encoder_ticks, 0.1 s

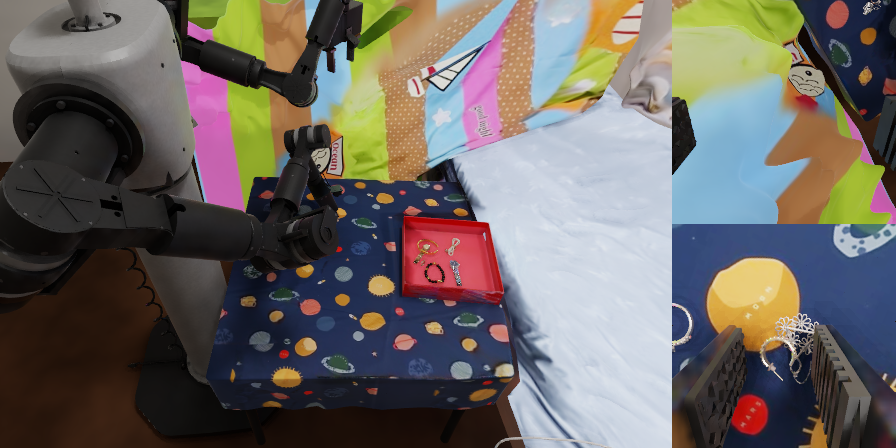R joints -46 114 18 -60 17 85 58, 405 139 27, 35 9 -93, 26 -96 0, 28. L joints 16 108 63 85 -121 142 87, 457 395 359, 0 2 -100, -69 -72 -2, 80. Camera 323 -766 866, 7 71 -70, 99 -10 0
1529,3348,2254,1365,2243,3015,2713,28,2226,3280,2761,3020,676,3659,3033,80

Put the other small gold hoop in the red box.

1529,3348,2254,1369,2243,3011,2713,27,2226,3280,2761,3020,676,3659,3033,80
